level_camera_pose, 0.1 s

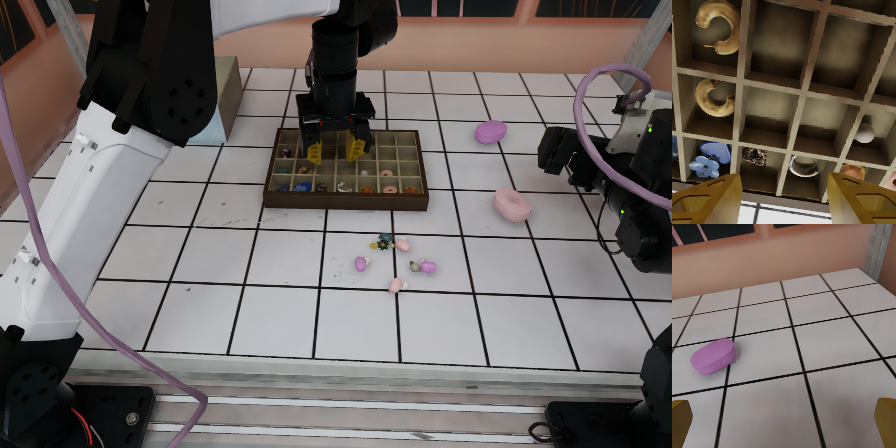R 358 367 501, 14 22 96, 98 11 -17, 93. L -5 403 528, -2 100 -3, 99 2 17, 38. Camera 468, 0 72 69, 100 1 0
R590592375514522596598511483093 L499601382498600497599502517038

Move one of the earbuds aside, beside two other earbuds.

L505596373500600500594500535038
